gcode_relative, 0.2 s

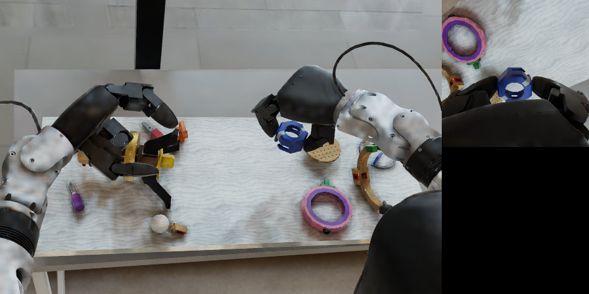R 391 -39 133, -2 -1 -100, 47 88 -2, 43, tips -22 73 125, -21 124 117, -53 60 56. L 291 163 235, -23 -92 -33, 90 -33 28, 54, tips 5 50 129, 5 113 133, 42 40 58. Camera -135 202 780, 61 -16 -78, -8 -99 14

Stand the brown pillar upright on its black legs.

T1 G91 G1 X5.1 Y2.1 Z-20.0 A0.7 B-0.2 C-0.4 S0.0
T2 G91 G1 X0.2 Y-0.2 Z-0.4 A0.0 B0.0 C0.0 S59.1
